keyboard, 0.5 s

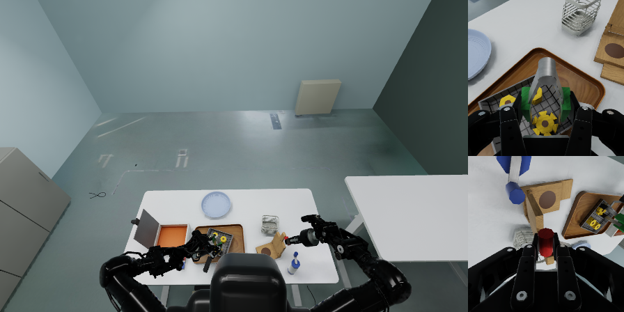R 257 1039 403, -48 85 21, -87 -42 -27, 22. L -109 1100 427, 56 66 50, 66 0 -75, 54. Camera 1239, -1 72 69, 100 2 0

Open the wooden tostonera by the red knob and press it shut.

R> x22 L> f3 x1
